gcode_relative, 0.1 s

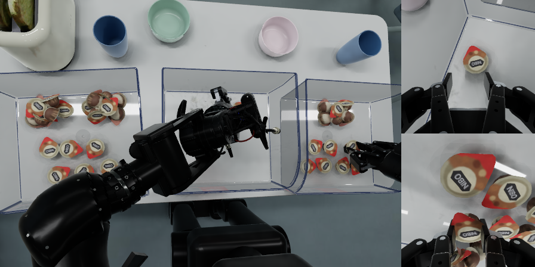R 298 -375 39, 36 17 -92, -40 92 1, 34. L 410 5 61, 31 -42 -85, -93 -33 -18, 50. Camera 302 195 709, 7 -16 -98, -3 -99 16

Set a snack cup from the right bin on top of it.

T1 G91 G1 X6.2 Y10.7 Z21.2 A1.9 B0.0 C-0.5 S23.0
T2 G91 G1 X-2.7 Y16.9 Z21.0 A-0.4 B0.1 C0.7 S50.0
